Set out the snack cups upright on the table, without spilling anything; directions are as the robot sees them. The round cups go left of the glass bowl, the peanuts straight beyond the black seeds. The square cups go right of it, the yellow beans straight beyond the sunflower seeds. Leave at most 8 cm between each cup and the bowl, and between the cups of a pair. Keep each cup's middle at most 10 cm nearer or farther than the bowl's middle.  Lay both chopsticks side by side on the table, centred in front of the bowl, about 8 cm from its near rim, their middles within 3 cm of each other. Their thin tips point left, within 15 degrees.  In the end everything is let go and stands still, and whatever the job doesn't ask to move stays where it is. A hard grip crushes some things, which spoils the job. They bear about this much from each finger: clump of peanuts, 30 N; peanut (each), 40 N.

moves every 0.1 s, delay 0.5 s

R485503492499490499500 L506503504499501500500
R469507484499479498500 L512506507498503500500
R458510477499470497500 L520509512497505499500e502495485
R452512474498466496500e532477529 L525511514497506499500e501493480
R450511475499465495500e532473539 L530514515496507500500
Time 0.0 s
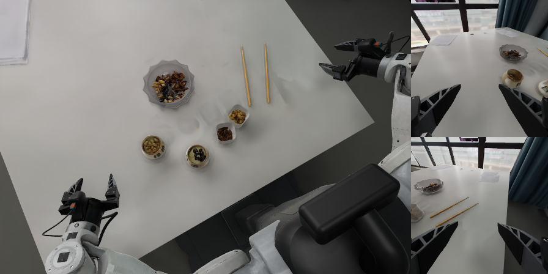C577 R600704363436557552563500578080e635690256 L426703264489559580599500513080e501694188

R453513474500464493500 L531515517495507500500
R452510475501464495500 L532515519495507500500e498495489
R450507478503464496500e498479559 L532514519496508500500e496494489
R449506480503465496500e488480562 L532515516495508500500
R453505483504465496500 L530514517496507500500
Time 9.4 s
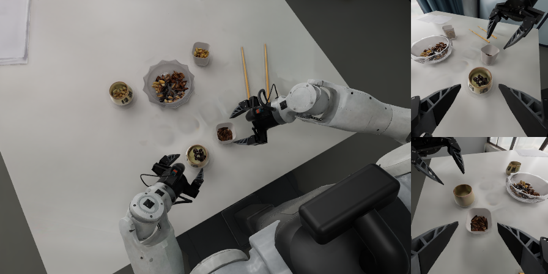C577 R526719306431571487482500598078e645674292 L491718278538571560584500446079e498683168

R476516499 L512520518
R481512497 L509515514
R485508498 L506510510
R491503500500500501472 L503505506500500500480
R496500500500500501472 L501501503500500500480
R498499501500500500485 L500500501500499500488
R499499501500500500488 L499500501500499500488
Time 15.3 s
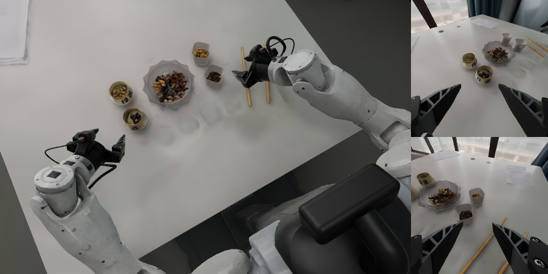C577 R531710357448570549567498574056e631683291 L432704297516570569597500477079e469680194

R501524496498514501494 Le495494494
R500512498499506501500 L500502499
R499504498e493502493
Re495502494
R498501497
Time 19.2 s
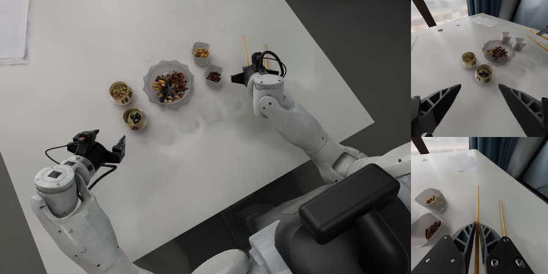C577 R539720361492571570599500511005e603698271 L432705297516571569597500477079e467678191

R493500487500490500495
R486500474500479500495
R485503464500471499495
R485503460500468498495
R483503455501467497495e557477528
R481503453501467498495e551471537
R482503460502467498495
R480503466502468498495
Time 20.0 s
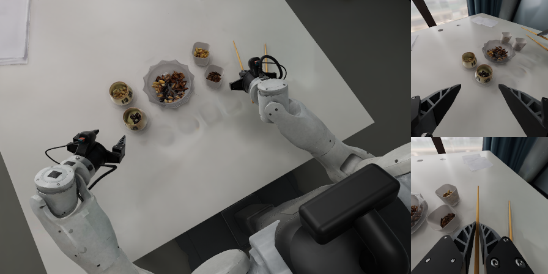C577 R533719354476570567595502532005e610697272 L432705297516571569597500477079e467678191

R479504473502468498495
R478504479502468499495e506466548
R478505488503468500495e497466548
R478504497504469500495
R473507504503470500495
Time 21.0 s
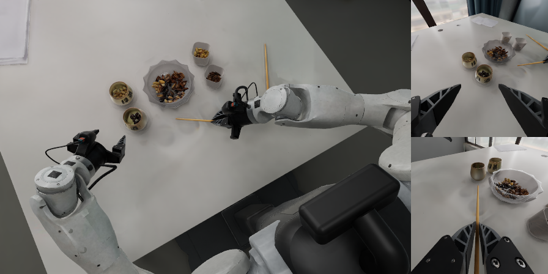C577 R508725314429571499501503600005e630673306 L432705297516571569597500477079e467678191

R492515500500494500495
R497512501e493507495
R499506499500500501517e498506496
R501504497499500500517
R501502498499500500512
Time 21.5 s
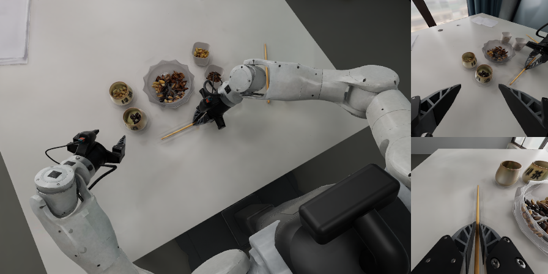C577 R493735315438571467453500588005e607669318 L432705296516571569597500477079e467678191

hold
R501501500
R502502500
R501501499
hold
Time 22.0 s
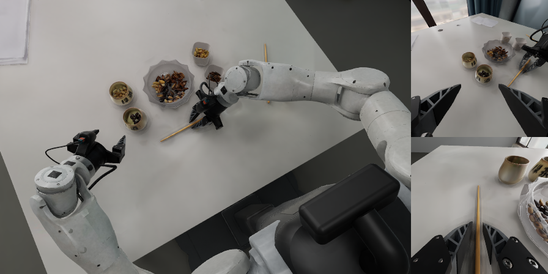C577 R491739316438571466451499587020e603670317 L432705296516571569597500477079e467678191

hold
hold
R502492500
R502483501
R507471507501505500500
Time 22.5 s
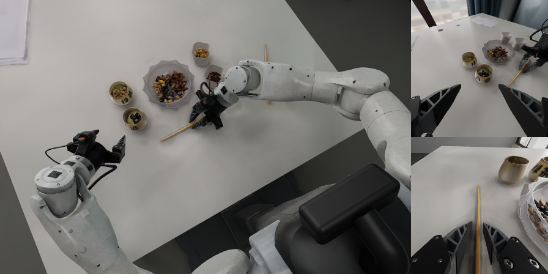C577 R491739316438570465451500587021e604670317 L432705296516571569597500477079e467678191

R512463512501510500500
R527476521501522501500
R539492528501532500500
R549507524499534498500
R547508521499534499500e546518461
R547510519498534499500e537520457
R546512515497534499500
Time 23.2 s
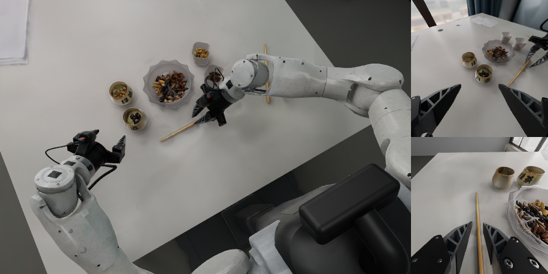C577 R495727319434570473462500593021e612668317 L432705296516571569597500477079e467678191

R544512515497534499500
R542509515498534500500
R540509514498534500500
R539507515498534501500
R537505516498534502500e488522466
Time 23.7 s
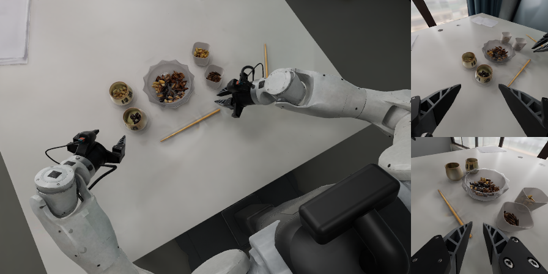C577 R516725336431570520526498597021e634675302 L432705296516571569597500477079e467678191

R536505517498534502500e481522471
R536503520498535502500
R536504521498535502500
R527503516499528502500
R519501512500521501500
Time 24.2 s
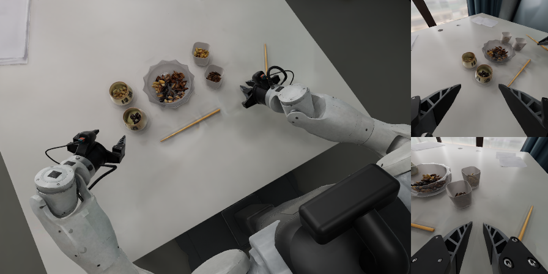C577 R539728349457570557579498561021e637685283 L432705296516571569597500477079e467678191

R509499508500511501500
R499498503500503501500e489504495
R499498502e493503495
R498499500
hold
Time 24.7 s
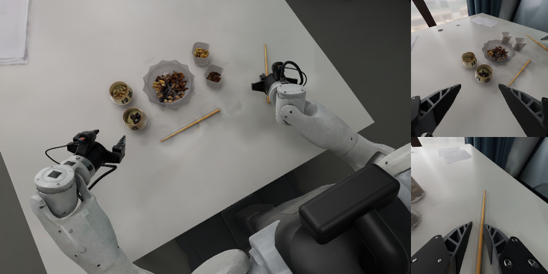C577 R558730359495571570600499508021e625694272 L432705296516571569597500477079e467678191

hold
hold
R499510506
R499520511
R500520510
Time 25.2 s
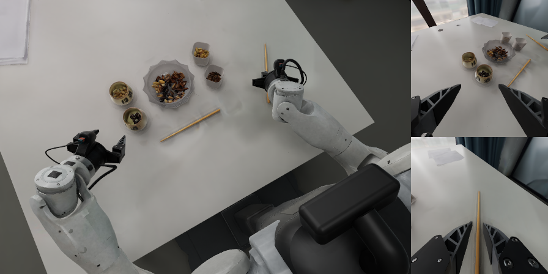C577 R559730361499571571600500502021e621696270 L432705296516571569597500477079e467678191

R500515508
R499512504
R500510502e497502497
R500506501500500500478e497502496
R500504499499500501478
R500503498499500500492
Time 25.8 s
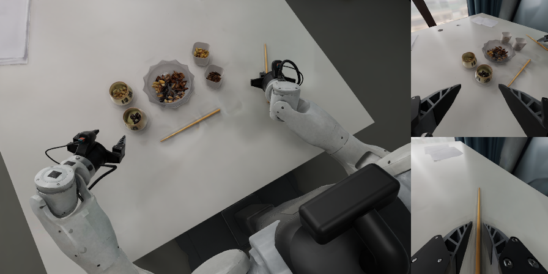C577 R558737364499571570600500502021e621696271 L432705296516571569597500477079e467678191

R500502498499500500495
R500492498499500500495
R500482499499500500495
R499468501
R499459501
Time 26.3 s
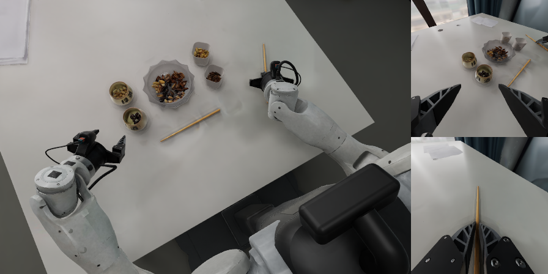C577 R558739365499570571600500502005e620696271 L432705296516571569597500477079e467678191

R497459502
R497463502e483504497
R497478502e487504496
R496492501
R499498501
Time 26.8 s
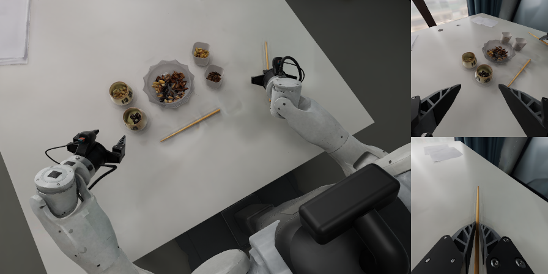C577 R559731364500572570600499502005e618696271 L432705296516571569597500477079e467678191

R500498501
R500498501
hold
hold
hold
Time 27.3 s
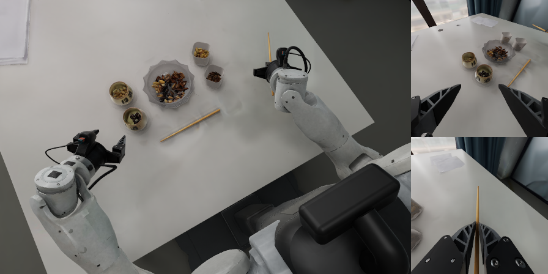C577 R558720364499571570600500502005e614697270 L432705296516571569597500477079e467678191

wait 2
R488500488501489500495
R477500477500478500495
R473503466500471499495
R470502462500467499495
R469503460500465497495e551470528
R469502461501466497495e544465538
R468500463502466498495
R464500463502467499495
R462502465502466499495
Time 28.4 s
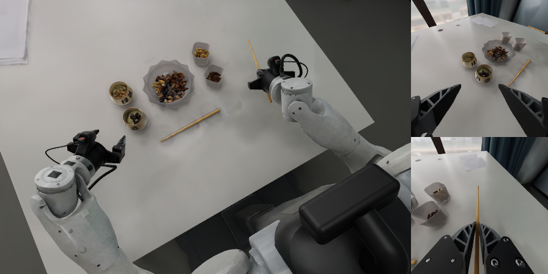C577 R548718356478570568596502529005e623695271 L432705296516571569597500477079e467678191

R463503469502466499495
R466504479502467499495
R466504484502467500495e480478544
R467505491503467500495e473480542
R468505497503467501495
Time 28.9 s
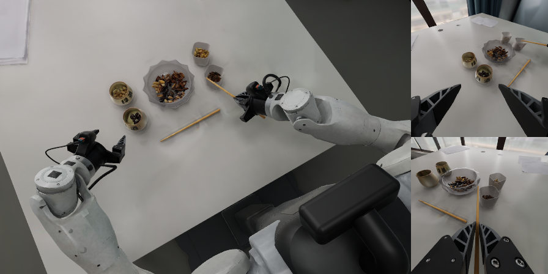C577 R526720330440571537554502584005e639680288 L432705296516571569597500477079e467678191

R459512496502468501495
R452520493502469501495
R462520494502476502495
R476519498501484501495
R490517499500493500495
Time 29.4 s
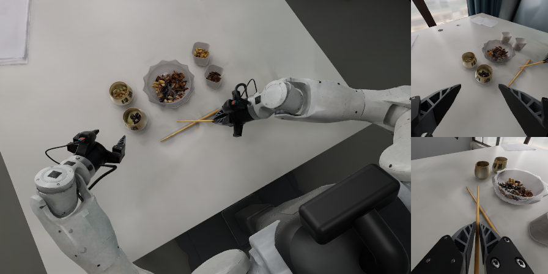C577 R509726314430571493492502600005e630672307 L432705296516571569597500477079e467678191

R496512500e492507496
R500507499500500500514
R501505496499499500511
R501502497499499500507
R501502499
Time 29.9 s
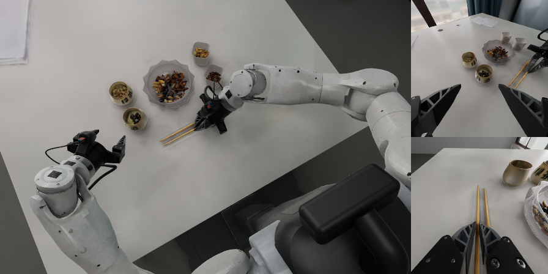C577 R494736311438571465451500587005e608670316 L432705296516571569597500477079e467678191

R501502499
R501501499
R501501498
hold
hold
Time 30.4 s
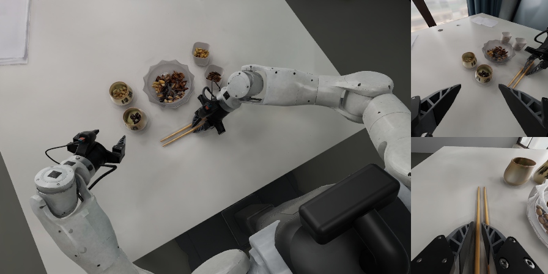C577 R493738311438571465450499587015e606672315 L432705296516571569597500477079e467678191

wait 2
R501493500
R501486501
R504471505
R508460507
R523458514501501500529
R537462518501501500529
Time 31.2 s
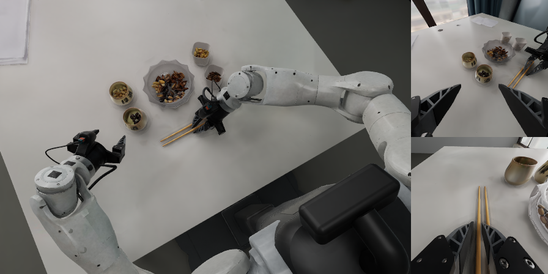C577 R493738311439570464450500587015e607671316 L432705296516571569597500477079e467678191

R543468522502501500540
R543472521502501499527e539484495
R533479516502501499523e528489494
R524489510500501499512
R512496504500501500505
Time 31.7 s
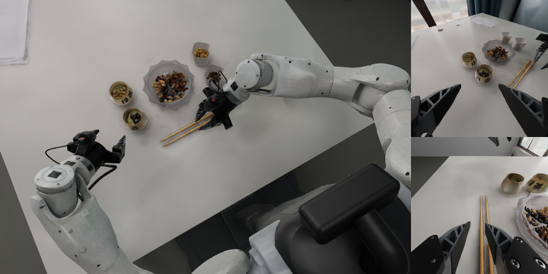C577 R500722312439570463450501586035e614666318 L432705296516571569597500477079e467678191

R504498504
hold
hold
hold
hold
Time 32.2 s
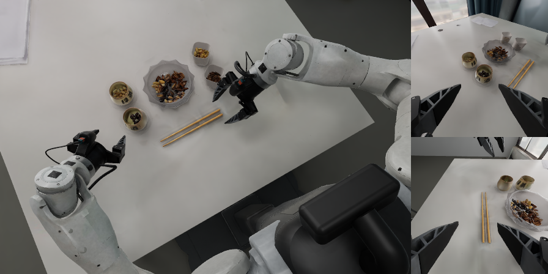C577 R515711319439571465450500587078e628659317 L432705296516571569597500477079e467678191

hold
hold
hold
hold
hold
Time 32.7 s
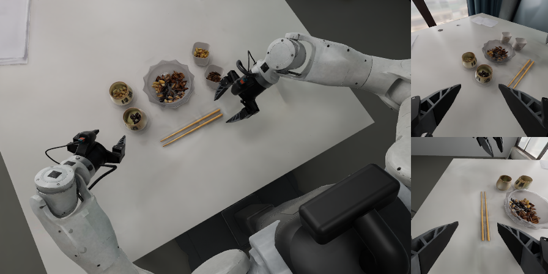C577 R516711319438571465451500587078e629659317 L432705296516571569597500477079e467678191

hold
hold
hold
hold
hold
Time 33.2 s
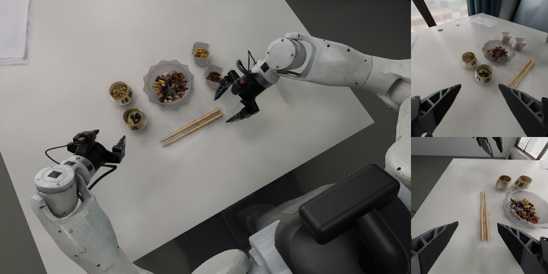C577 R516711320438571465451500587078e630659317 L432705296516571569597500477079e467678191

hold
hold
hold
hold
hold
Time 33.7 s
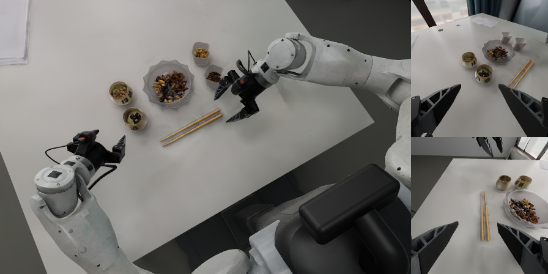C577 R516711320438571465451500587078e630659317 L432705296516571569597500477079e467678191

done
